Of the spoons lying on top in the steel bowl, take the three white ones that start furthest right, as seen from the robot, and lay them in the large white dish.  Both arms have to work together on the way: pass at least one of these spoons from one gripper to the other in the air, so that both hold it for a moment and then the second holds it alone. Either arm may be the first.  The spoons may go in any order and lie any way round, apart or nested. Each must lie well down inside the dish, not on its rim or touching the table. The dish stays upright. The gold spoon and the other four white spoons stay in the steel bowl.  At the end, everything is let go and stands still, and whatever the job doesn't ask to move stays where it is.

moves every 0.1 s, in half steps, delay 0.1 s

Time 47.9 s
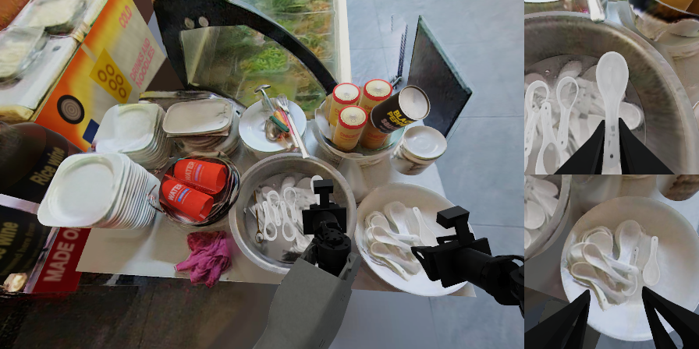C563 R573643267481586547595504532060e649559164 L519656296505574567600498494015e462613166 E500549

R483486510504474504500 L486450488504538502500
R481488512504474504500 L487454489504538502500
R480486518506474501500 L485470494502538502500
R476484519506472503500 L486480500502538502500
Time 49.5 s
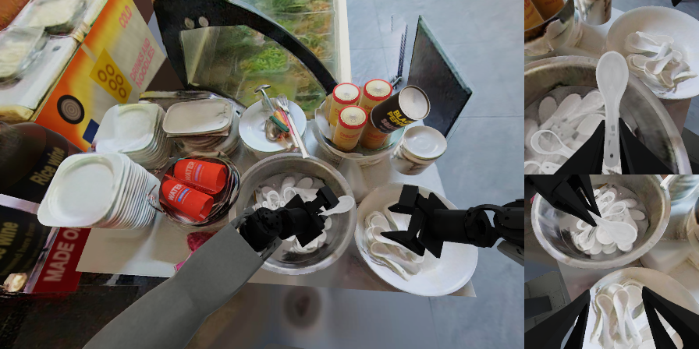C563 R551632280441576527544502590060e641554181 L521647286566571525537498407015e413587194 E500549

R470504506504472504500 L495484507504538502500
R475500509506472503500 L497484506504538500500
R472494515507474505500 L499484506504536498500
R470494520506476503500e467514526 L497486506504534500500
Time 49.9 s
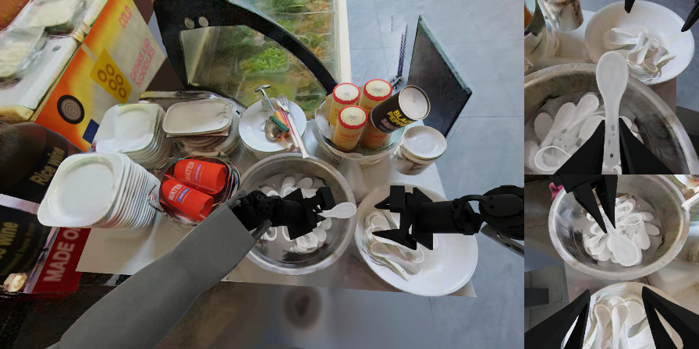C563 R547634280434573517526501596060e636556185 L519646286570571507511499401015e413582201 E500549

R477498511504484502500e474516515 L500488504504522500500
R476504503500490502500 L504490504502514500500
R481516496498492500500 L506492499502512500500
R484514498500494500500 L504496498500514500500
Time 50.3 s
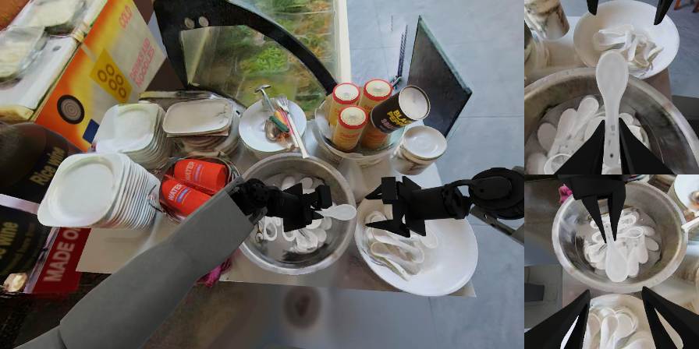C563 R543633283432572512518500598060e632557189 L519645286571571498498500400015e415579205 E500549

R480510500502494502500 L502494500502512500500
R480508500500492502500 L500492502502512500500
R482510500500492500500 L502492500502512500500
R486510498500494500500e484514504 L502494500500510500500
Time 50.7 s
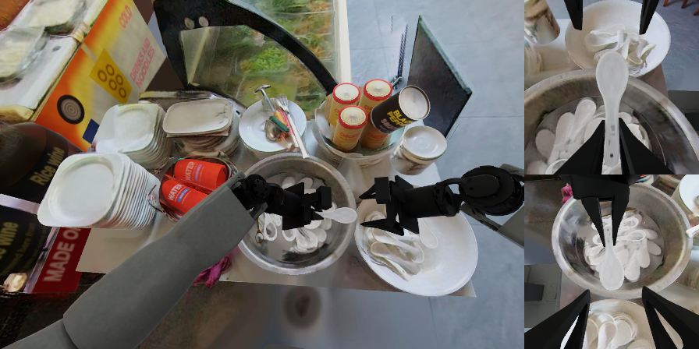C563 R540634284431572511514499599060e629558190 L519645285570571493489500401015e416578207 E500549

R490506497e490512499 L504496502
R495508495 L502496502
R497506494
R497504494
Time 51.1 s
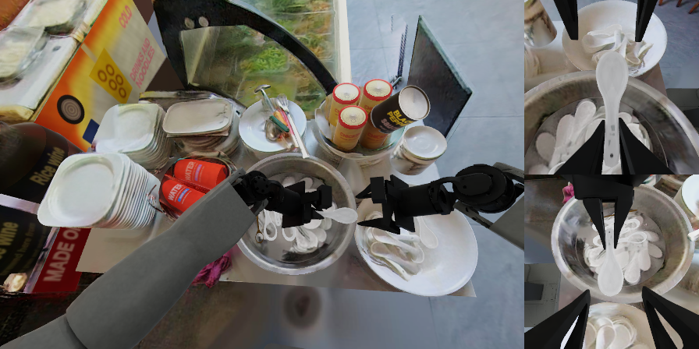C563 R539634285431571510513498599060e628559191 L519645286570571491488500401015e417577208 E500549

R497504494
R497504494
R497504494
R498504496
R498502496
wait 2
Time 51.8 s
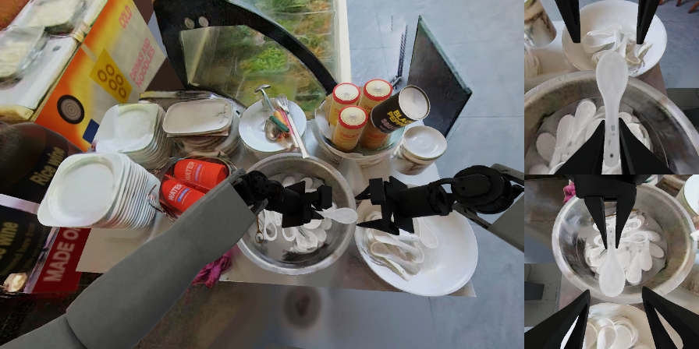C563 R539634284431572510513499599060e628560191 L519645286570571491487500401015e417577208 E500549

hold
R491514495
R483524492500504500500
R485522492
R483520492
R486514502
